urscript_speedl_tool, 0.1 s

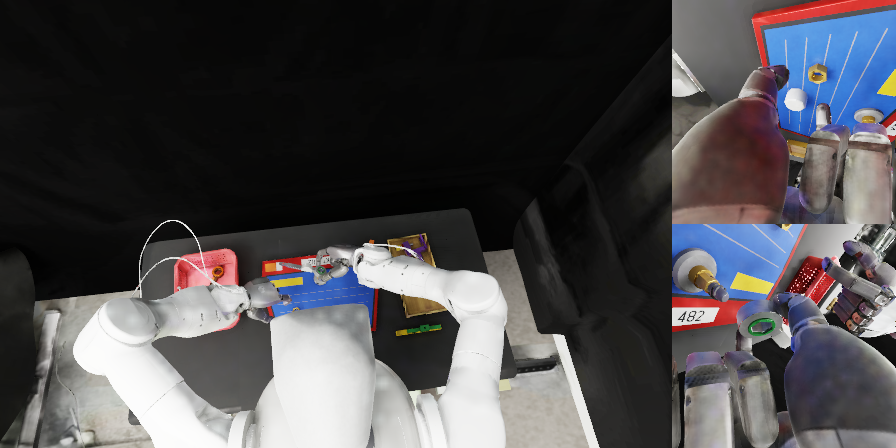R -58 1187 392, -58 74 -33, 15 -30 -94, 38, tips -52 -71 198, -49 -119 198, -26 -77 96, -8 -80 90, 10 -87 79. L -193 1194 272, 13 99 -10, 61 0 79, 46, tips -51 69 196, -50 125 197, -25 79 99, -6 81 93, 14 87 83. Camera 1295, -1 90 43, 100 1 0

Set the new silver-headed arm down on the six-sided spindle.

speedl(in_tool([0.017, -0.020, 0.036, 0.49, 1.08, -0.54]), a=5) # right
rq_move(255) # right
set_thumb([0.000, 0.000, 0.000]) # right
set_index([0.000, 0.000, 0.000]) # right
set_middle([0.000, 0.000, 0.000]) # right
set_ring([0.000, 0.000, 0.000]) # right
set_little([0.000, 0.000, 0.000]) # right
speedl(in_tool([0.000, 0.000, 0.000, 0.00, 0.00, 0.00]), a=5) # left
rq_move(137) # left
set_thumb([0.000, 0.000, 0.000]) # left
set_index([0.000, 0.000, 0.000]) # left
set_middle([0.000, 0.000, 0.000]) # left
set_ring([0.000, 0.000, 0.000]) # left
set_little([0.000, 0.000, 0.000]) # left
